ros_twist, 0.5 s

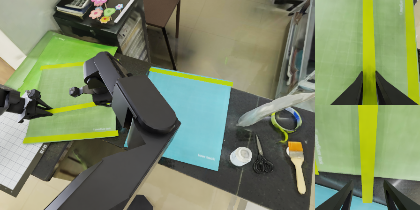R 490 -159 55, -1 1 -100, 97 23 0, 49. L 437 61 46, 13 -60 -79, -97 -22 1, 18. Camera 148 -394 721, 44 7 -90, 5 -100 -5

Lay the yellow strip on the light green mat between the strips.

right_twist: {linear: {x: -0.010, y: -0.024, z: 0.064}, angular: {x: 0.05, y: 0.01, z: -0.09}}
right_gripper: {position: 0.055}
left_twist: {linear: {x: -0.007, y: 0.015, z: 0.000}, angular: {x: 0.00, y: -0.01, z: 0.29}}
left_gripper: {position: 0.005}
